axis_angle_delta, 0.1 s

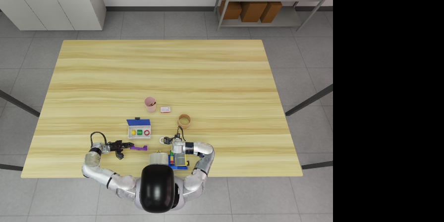R 281 -86 58, 40 -3 -92, -92 3 -40, 32. L 238 178 89, 22 -84 -49, -1 -51 86, 12. Camera 14 -26 1101, 40 0 -92, 0 -100 0

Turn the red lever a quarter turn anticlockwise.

right position: 0.4 0.0 0.3; rotation: 0.29 -0.93 -0.24 1.0; gripper: 3.2
left position: 0.0 0.0 0.0; gripper: 0.5
